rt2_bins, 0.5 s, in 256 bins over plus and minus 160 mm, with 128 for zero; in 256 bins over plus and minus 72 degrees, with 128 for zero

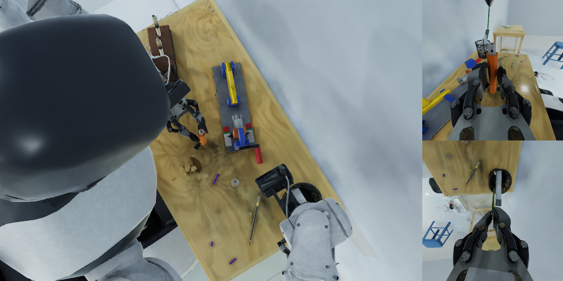R 329 -282 243, 12 5 -99, 99 -1 12, 3. L 243 2 121, 26 -97 0, -97 -26 -1, 18. Camera 155 -197 1359, 8 14 -99, 86 -51 0

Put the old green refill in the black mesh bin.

0 133 132 64 128 128 128 255 128 128 128 128 128 128 255
